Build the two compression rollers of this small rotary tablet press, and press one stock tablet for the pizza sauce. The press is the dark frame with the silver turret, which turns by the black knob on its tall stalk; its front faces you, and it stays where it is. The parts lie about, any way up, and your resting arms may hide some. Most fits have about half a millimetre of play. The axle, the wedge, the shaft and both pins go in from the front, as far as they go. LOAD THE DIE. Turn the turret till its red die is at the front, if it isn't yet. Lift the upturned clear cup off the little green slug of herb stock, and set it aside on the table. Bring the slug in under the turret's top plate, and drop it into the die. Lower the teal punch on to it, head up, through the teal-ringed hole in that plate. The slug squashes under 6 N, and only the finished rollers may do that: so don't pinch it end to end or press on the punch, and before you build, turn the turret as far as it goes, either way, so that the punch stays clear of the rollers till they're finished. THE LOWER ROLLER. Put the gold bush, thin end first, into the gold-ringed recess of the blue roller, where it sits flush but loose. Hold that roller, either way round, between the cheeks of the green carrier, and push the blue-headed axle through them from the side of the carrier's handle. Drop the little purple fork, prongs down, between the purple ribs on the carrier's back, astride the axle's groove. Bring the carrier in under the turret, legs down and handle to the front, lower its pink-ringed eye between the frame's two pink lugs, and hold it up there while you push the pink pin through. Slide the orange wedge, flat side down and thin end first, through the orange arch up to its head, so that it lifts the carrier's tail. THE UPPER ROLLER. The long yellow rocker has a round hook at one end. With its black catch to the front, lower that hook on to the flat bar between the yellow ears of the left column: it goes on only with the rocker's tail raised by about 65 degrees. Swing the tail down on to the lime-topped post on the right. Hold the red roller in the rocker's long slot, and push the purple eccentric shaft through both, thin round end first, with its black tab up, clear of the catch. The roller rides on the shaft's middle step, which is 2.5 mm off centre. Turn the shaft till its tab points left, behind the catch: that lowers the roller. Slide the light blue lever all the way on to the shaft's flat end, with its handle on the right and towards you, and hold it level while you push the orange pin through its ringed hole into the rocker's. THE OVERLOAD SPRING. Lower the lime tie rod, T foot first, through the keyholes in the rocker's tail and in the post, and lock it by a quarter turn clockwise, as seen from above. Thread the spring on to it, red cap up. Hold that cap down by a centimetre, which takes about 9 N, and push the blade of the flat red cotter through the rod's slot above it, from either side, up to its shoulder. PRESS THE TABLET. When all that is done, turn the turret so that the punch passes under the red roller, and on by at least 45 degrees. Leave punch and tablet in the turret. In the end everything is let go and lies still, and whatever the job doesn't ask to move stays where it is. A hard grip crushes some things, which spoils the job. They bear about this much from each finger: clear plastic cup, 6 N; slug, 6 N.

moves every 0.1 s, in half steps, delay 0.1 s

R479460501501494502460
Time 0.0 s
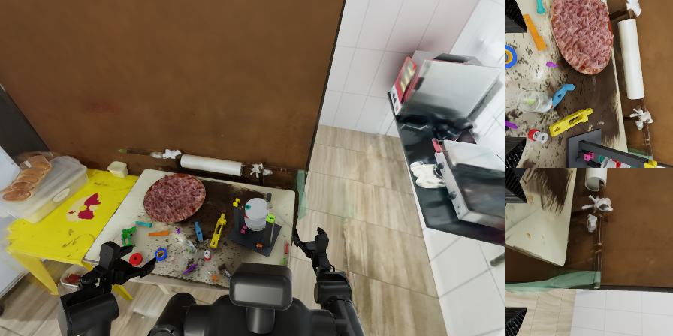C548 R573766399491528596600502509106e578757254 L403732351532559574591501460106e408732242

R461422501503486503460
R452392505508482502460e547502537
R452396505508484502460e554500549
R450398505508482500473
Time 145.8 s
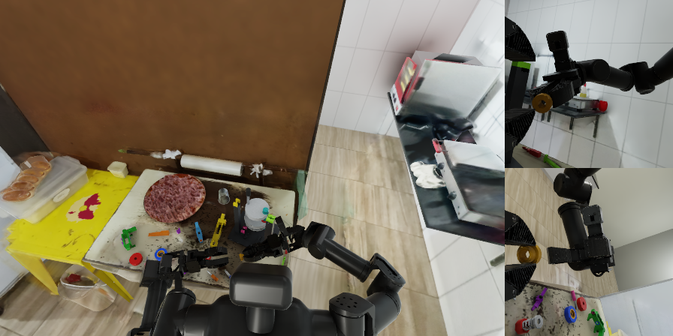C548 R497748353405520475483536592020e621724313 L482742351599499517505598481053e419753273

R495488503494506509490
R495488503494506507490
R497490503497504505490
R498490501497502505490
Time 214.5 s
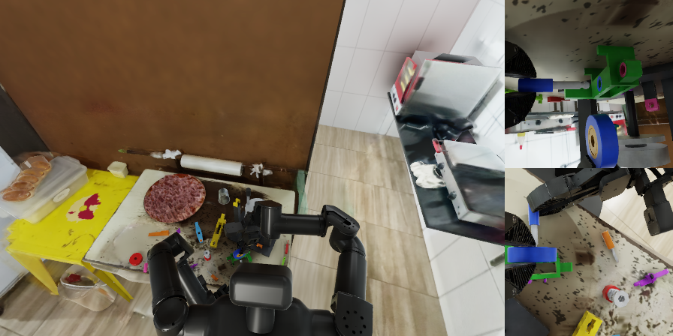C548 R493770368470595486464503593018e586694349 L502792349570524567524403510016e425716344

R496506507
R496506507503496497490
R498506510
R497506505
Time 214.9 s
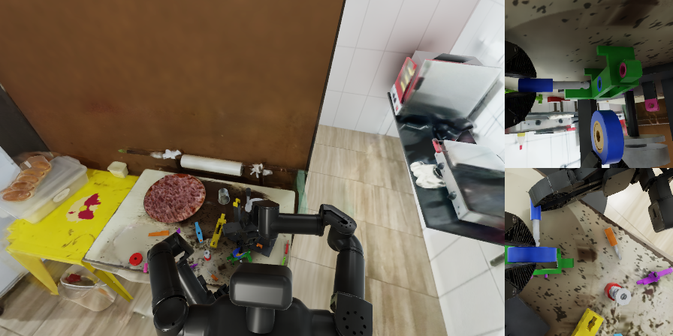C548 R493771370473595487463502593018e584694349 L502792349570524567524403510016e425716344

R497504505502498499490
R497504505
R497504505
R499504506502500499490
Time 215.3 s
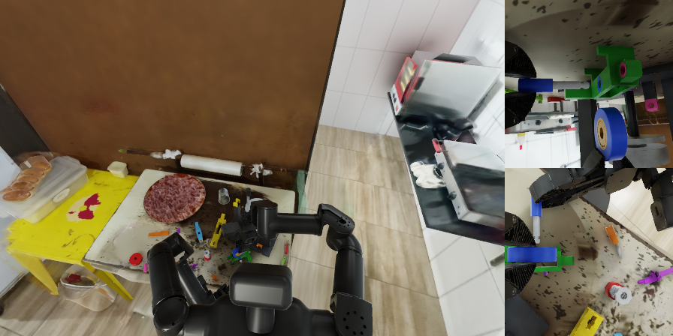C548 R492771371473596488462501592018e582693350 L502792349570524567524403510016e425716344

R497504505
R497504505502498499490
R499504506
R499504506502498499490
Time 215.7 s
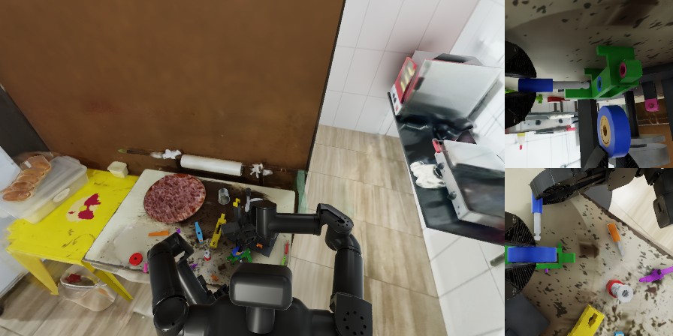C548 R492772372474596489461501592018e581693350 L502792349570524567524403510016e425716344

R499504506
R497504505500498498490
R497504505
R497502503
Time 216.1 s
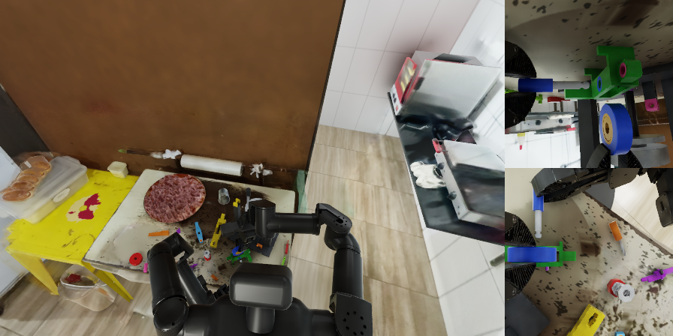C548 R492773373475596489460500592018e580693350 L502792349570524567524403510016e425716344

hold
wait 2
R500508502
R500514502499502504490
R500512500497502505490
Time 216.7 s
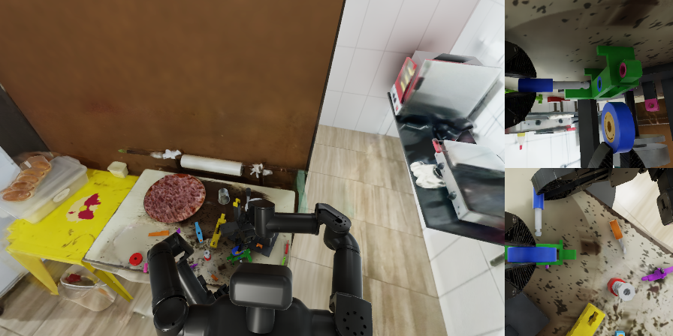C548 R491773373475596489460500592018e580693350 L502792349570524567524403510016e425716344

R502508499
R500506500
R498504500
hold
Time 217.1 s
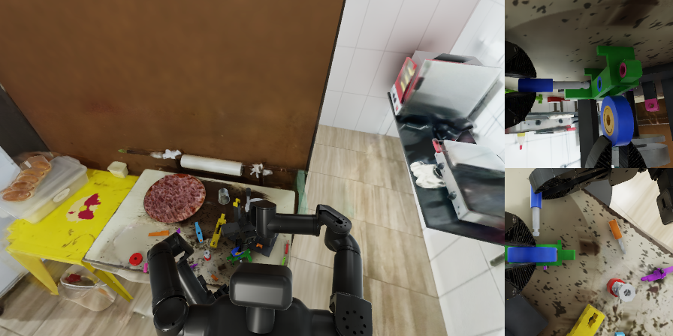C548 R491775373473596488460501592018e581695350 L502792349570524567524403510016e425716344

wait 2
R500502500
R500504500
R500506500
R501508502
R502514500
R500518500
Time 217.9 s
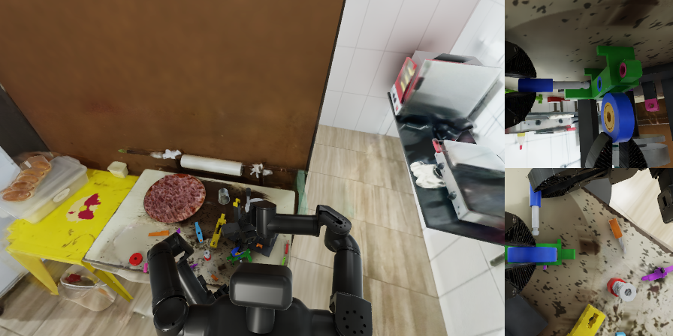C548 R491776373473596488461501592018e581696350 L502792349570524567524403510016e425716344

R500518498
R500518500
R500518500
R500518498
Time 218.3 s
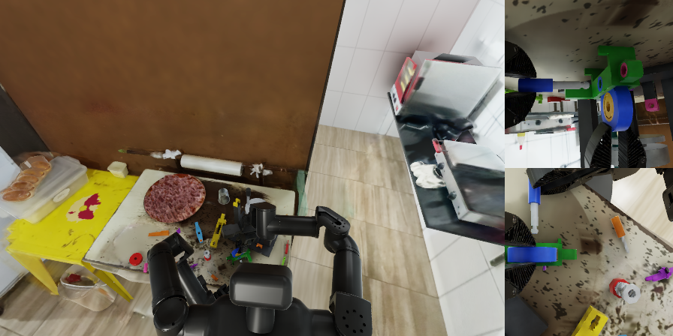C548 R491779374473596488461501592018e581697349 L502792349570524567524403510016e425716344

R500518498
R500518498
R500518500
R500518500
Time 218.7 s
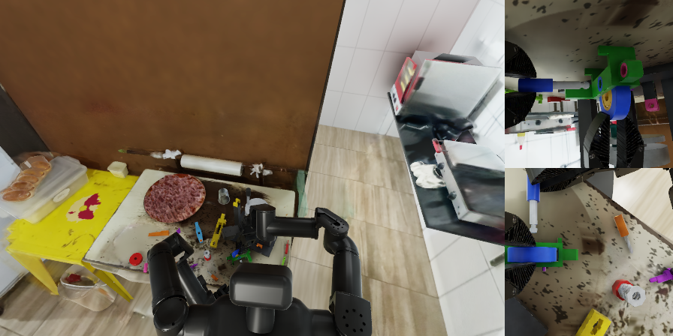C548 R491783373473596488461501592018e580699349 L502792349570524567524403510016e425716344

R500512498
R500512498
R500514500
R500512498
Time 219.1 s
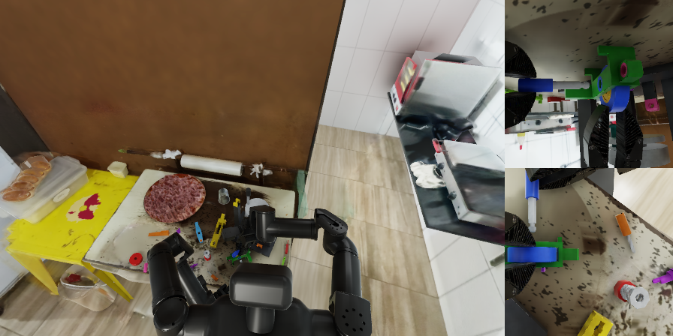C548 R491785374473596488461501592018e580700349 L502792349570524567524403510016e425716344

R500506498e499514498
Re500512498
hold
hold
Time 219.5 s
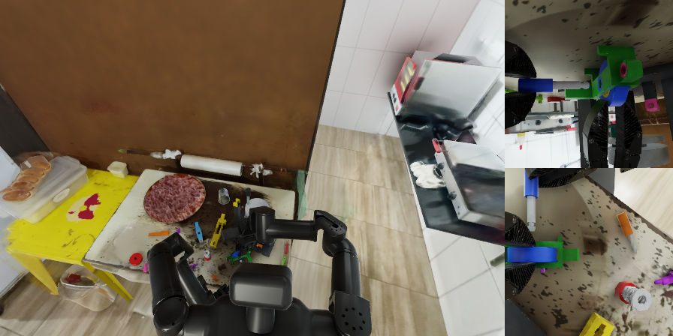C548 R491786373473596488461500592018e580702349 L502792349570524567524403510016e425716344

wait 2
L499500504
L499500506
L496500507
L496500507
L494500507
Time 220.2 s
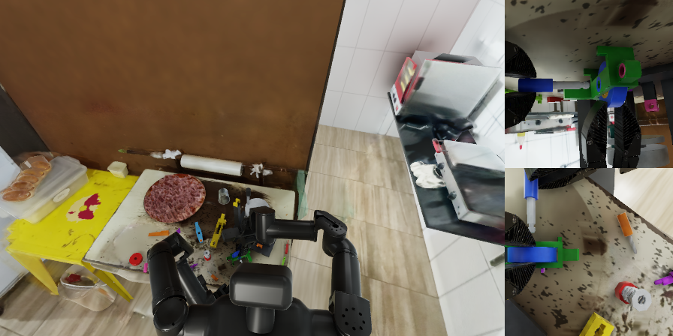C548 R491786373473596488461501592018e580702349 L502792349570524567524403510016e425716344

L496500507
L496500509500502498490
L496500509
L494500507
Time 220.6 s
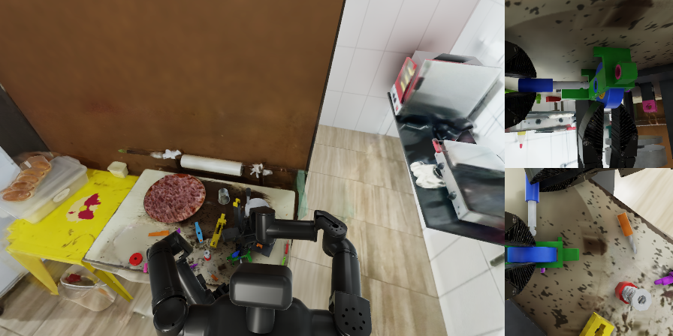C548 R491786373473596488461501592018e580702349 L501792350571524566523403510016e425715344

L499500506
L498500508
L499500506
L499500504
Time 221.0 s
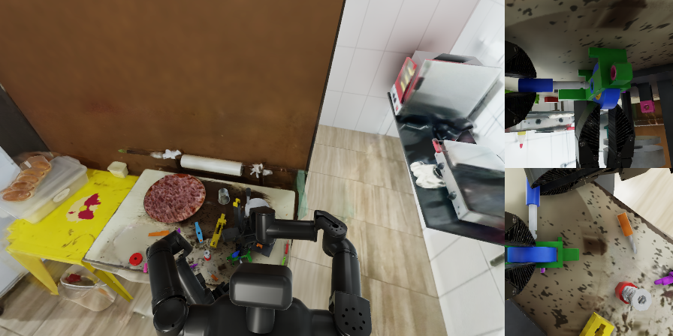C548 R491786373473596488461501592018e580702349 L500792351571524566523403510016e425714345

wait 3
L500498502
L500496502
L499498504
L499498506
L496500507
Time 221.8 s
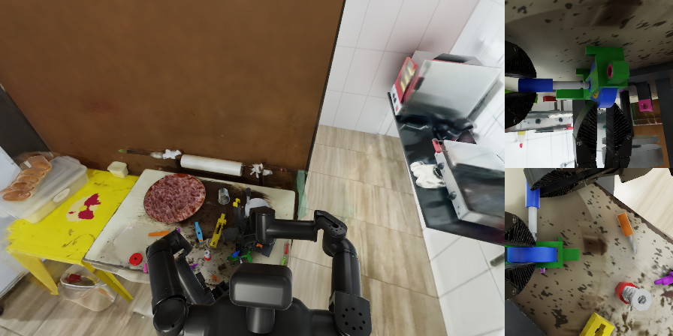C548 R491786373473596488461501592018e580702349 L500792352571524566523403510016e425713345

L496500507
L496500507
L496500507
L496500507
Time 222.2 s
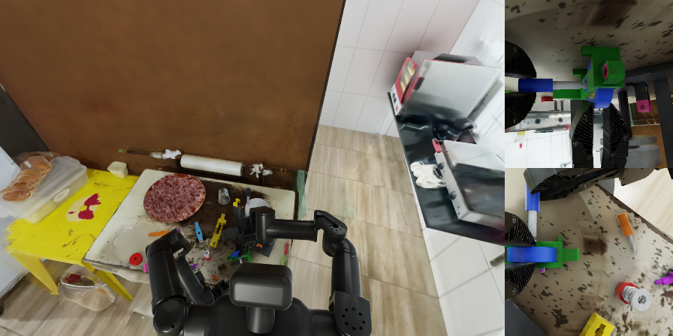C548 R491786373473596488461501592018e580702349 L499792353571524566523403510016e425712346

L496500507
L497500505
L497498505
L497500505
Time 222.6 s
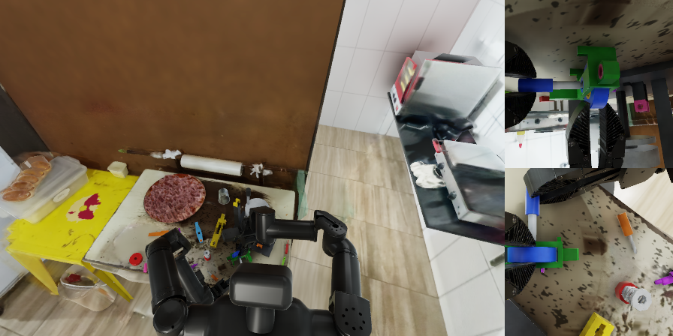C548 R491786373473596488461501592018e580702349 L499792354571524566523403510016e424711346

L497500505
L496500507
L496500507
L496498507
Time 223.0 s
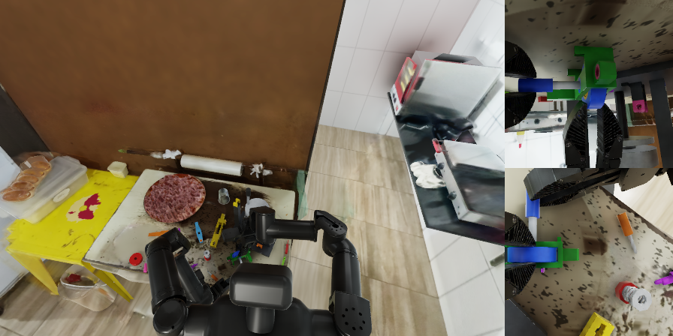C548 R491786373473596488461501592018e580702349 L499792355571524566523403510016e424710346

L496498507
L497498505
hold
hold
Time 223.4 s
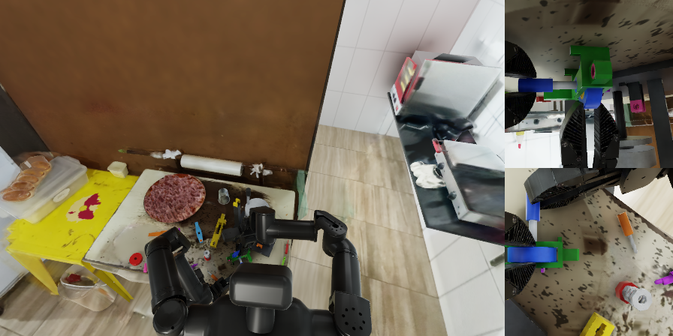C548 R491786373473596488461501592018e580702349 L498792356571524566523403510016e424709346

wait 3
L499500506
L497500512
L495500513
L495500511
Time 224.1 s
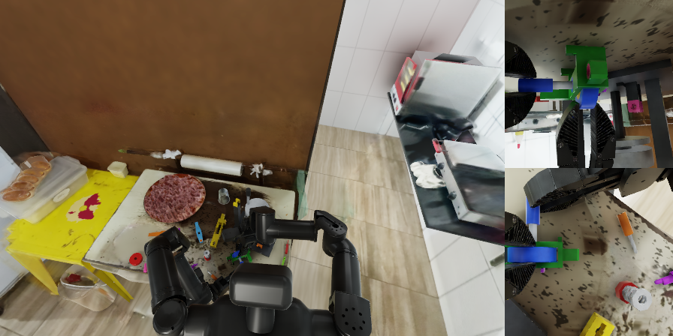C548 R491786373473596488461501592018e580702349 L498792357571524566523403510016e424709347

L495500511
L496500509
L496500509
L496500507
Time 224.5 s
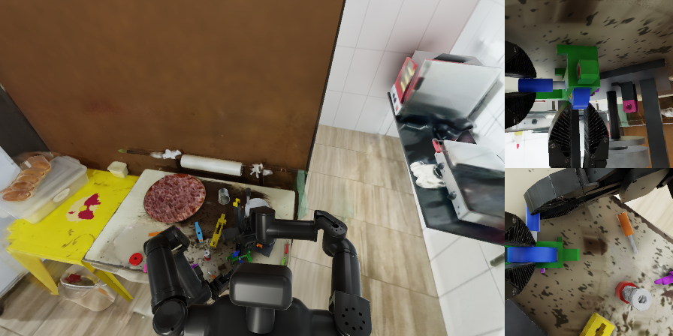C548 R491786373473596488461501592018e580702349 L497792359571524566523403510016e424707347

L496500507
L497500505
L499500506e511496507
L499500506e511496507
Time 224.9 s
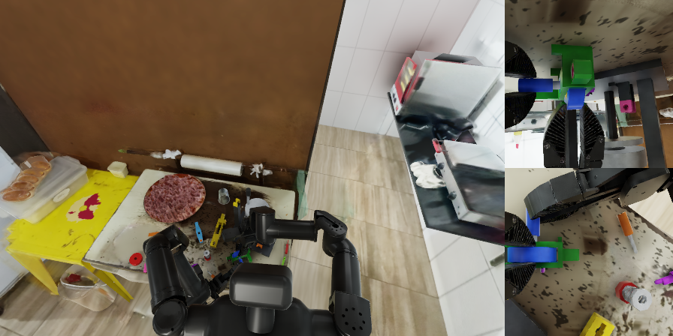C548 R491786373473596488461501592018e580702349 L496792360571524566523403510016e424706347

L499500504
L497500503
L499500506
L499500506
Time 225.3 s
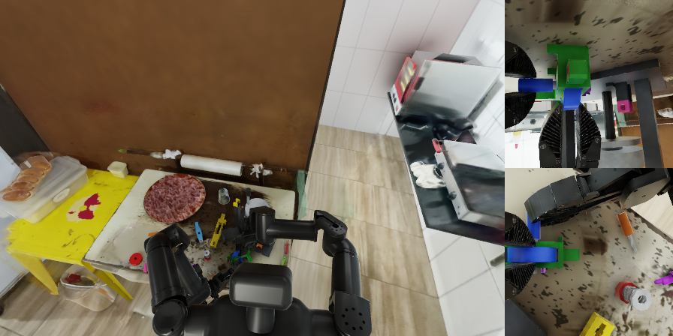C548 R491786373473596488461500592018e580702349 L496792361571524566523403510016e425705348

L499500506
L499500504
L499500506
L499500506
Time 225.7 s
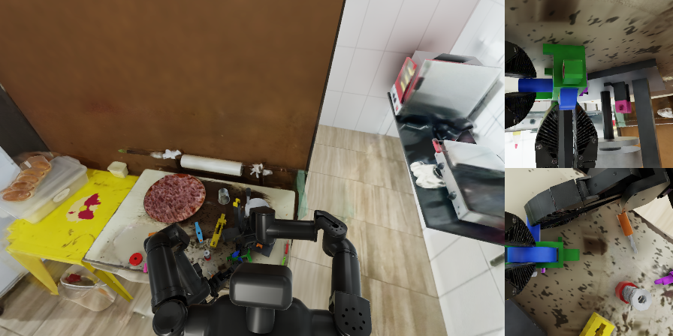C548 R491786373473596488461500592018e580702349 L495792362571524566523403510016e425705348

L499500506
L497500503
L497500503
L499500504
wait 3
R500500498500500500514 L500500502500498500514
R500500498500500500514 L500500502500498500510
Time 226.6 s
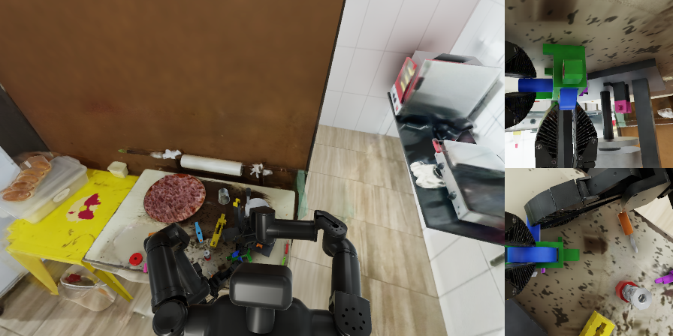C548 R491786374473596488461500592018e580702349 L495792363571524566523403510016e425704348

R500500498500500500512 L500500500500500500508
R501502506502500500505 L501502494
R501502506 L501500494
R501500504 L501500496
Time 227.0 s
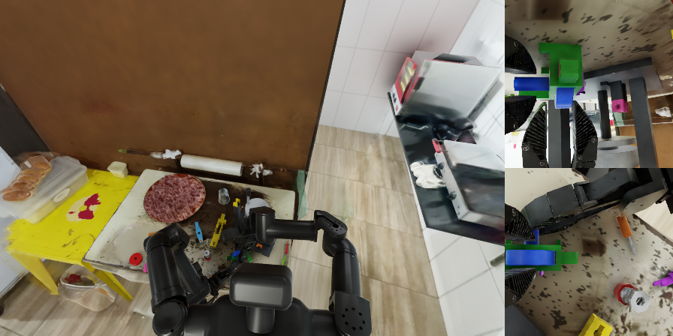C548 R491786373473596488460501592030e580702349 L495792363571523567523403510025e424704348

hold
R503492503 L492498490
R503486503 L483494484
R505480503 L478492481
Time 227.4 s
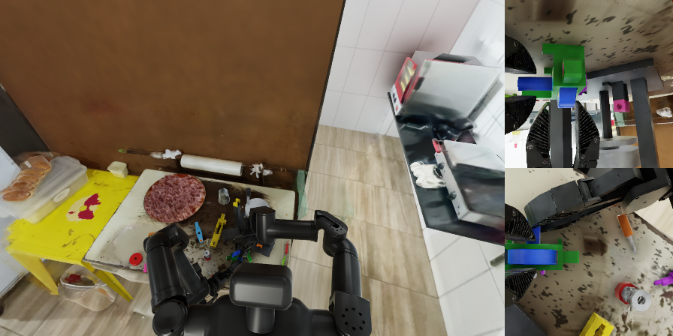C548 R491786373473596488460500592030e581702349 L494791362571524566523403510025e424704348

R503478503 L478490481
R503482503 L483492484
R503480503 L481490494498498500539
R505478503 L478486499496494499539
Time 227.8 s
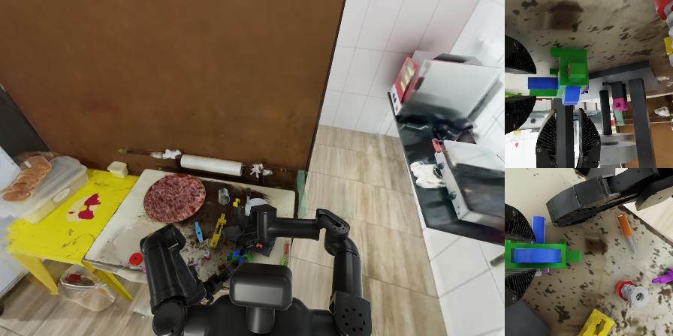C548 R492783374473596488460500592030e582700349 L490790358571524566523403511029e421703347

R505474505 L473482500494494499530
R505474503 L474482498492494498512
R505472503 L473482500492494498500
R505474503 L476484498494494499500
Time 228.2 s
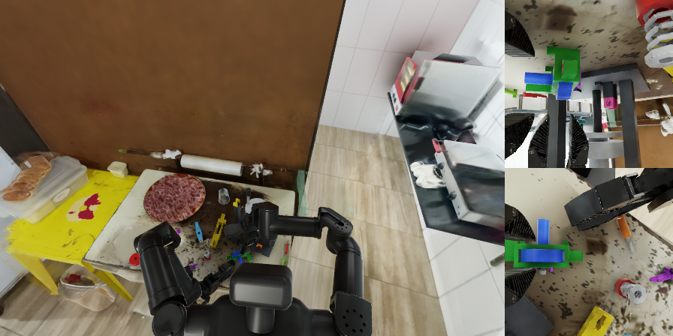C548 R494778374473596488460500592030e583698349 L486786358568526568521404516063e418698346

R501484502 L476486507492492500500
R500494500 L477486511490490498500
L478482517490490498500
L476486515488490497500
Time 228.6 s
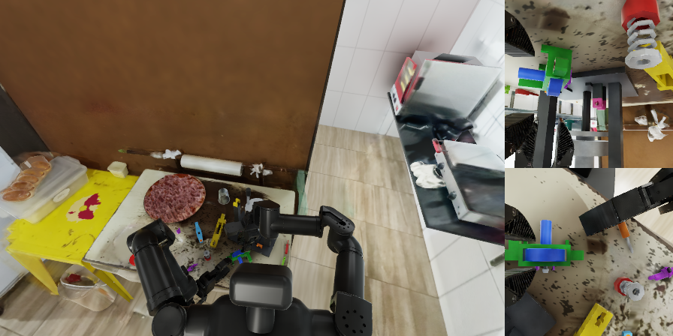C548 R494776375473596489460500592030e584696349 L481784359565530570519405523064e414692345

L478482517490490498500
L483488512492492498500
L483488510492492498500
L479488512490490498500
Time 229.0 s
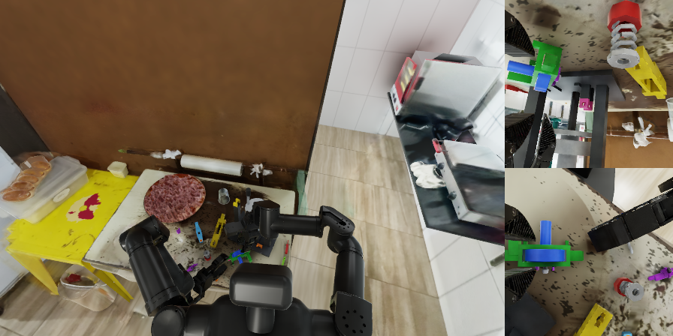C548 R494776375473596488460500592030e584696349 L477781362561534572516406531064e412684343

L476484515490490498500
L476484517490490498500
L476484517490490498500
L485486513494492499500
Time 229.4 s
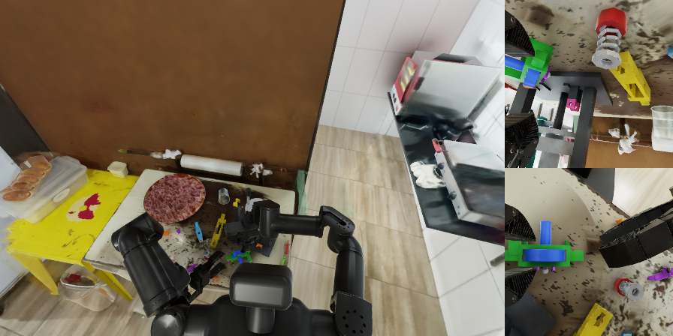C548 R494776375473596488460500592030e584696349 L473779365557538573512409539064e409677341

L485486513494492499500
L481486512490492498500
L476484515488490497500
L476484517490490498500
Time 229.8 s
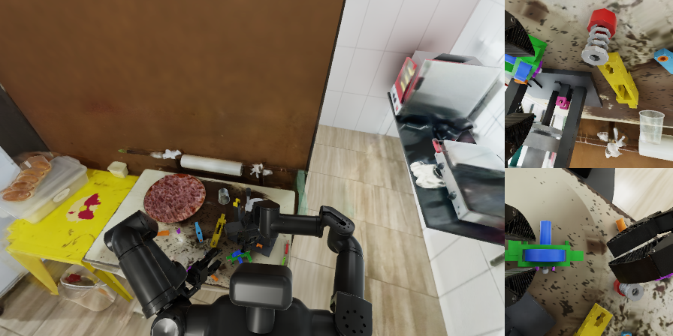C548 R494776375473596488460500592030e584696349 L469776367553542573508411546064e407671338

L476482517490490498500
L483488512492492498500
L483486512494492499500
L481486512490490498500
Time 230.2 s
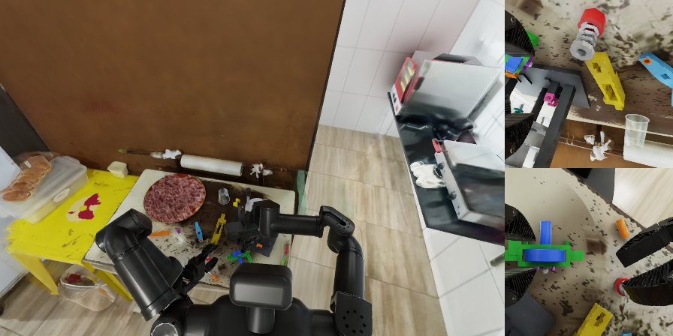C548 R494776375473596488460500592030e584697349 L465774370549547573504415552064e406663335

Re498510500 L478482515490490498500
Re498510500 L478482517490490498500
L476484517490490498500
L483486512494494499500
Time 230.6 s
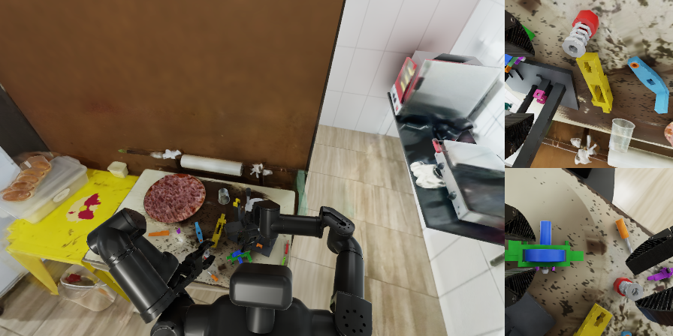C548 R494776375473596488460500592030e584697349 L461771372545552573498419559064e405656331

L480488514494492499500
L478490515490490498500
L475486519490490498500
L475484521490490498500
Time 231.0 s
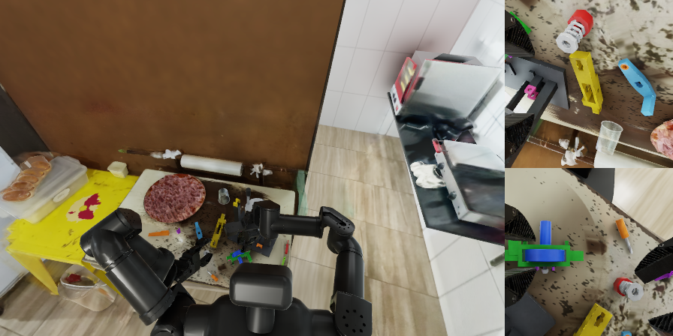C548 R494776375473596488460500592030e584697349 L458769374542556571493424564064e405651327

L475486519490490498500
L473488520490488498500
L473490520490488498500
L473490520490490498500
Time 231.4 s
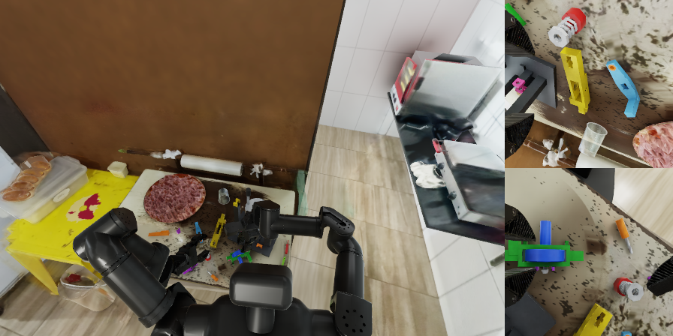C548 R494776375473596488460500592030e584698349 L453767377537561569486430570064e405646323

L473490518490490500500
L476490517492490500500
L478494517490490498500
L475498519488488497500
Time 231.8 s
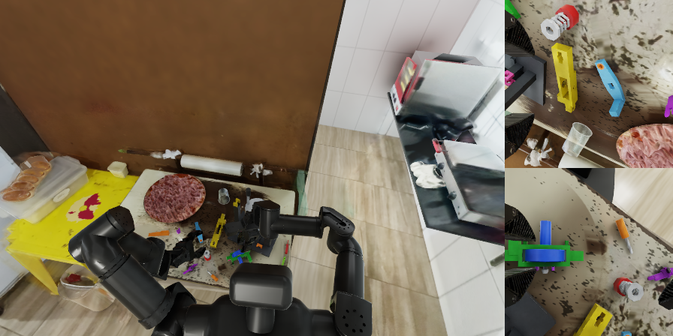C548 R494776375473596488460500592030e584698349 L448766380533567567480436574064e406642320

L472496522490488498500
L475496521490490498500
L476496517490492498500
L478498517490490498500
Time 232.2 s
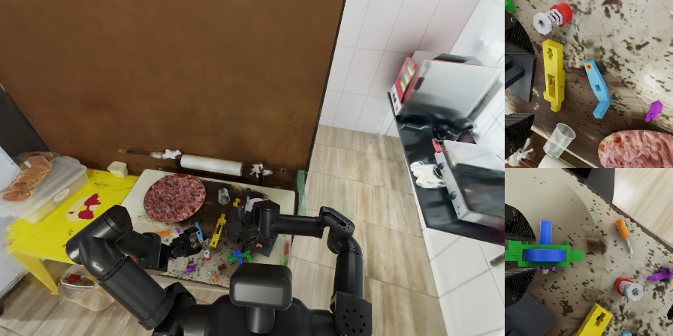C548 R494776375473596488460500592030e584698349 L443766383530572563473443578064e406641318

L476502517490488498500
L475504519490490498500
L475504519488490497500
L479502518490490498500
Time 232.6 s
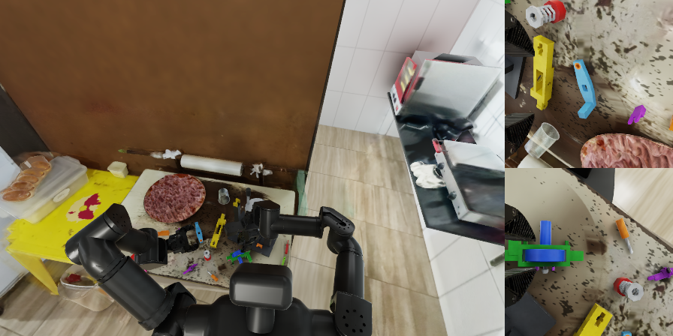C548 R494776375473596488460500592030e584698349 L438767386526576559466450580064e407640318

L479504518492490498500
L478508517490490498500
L474510516488490499500
L474510516488490499500
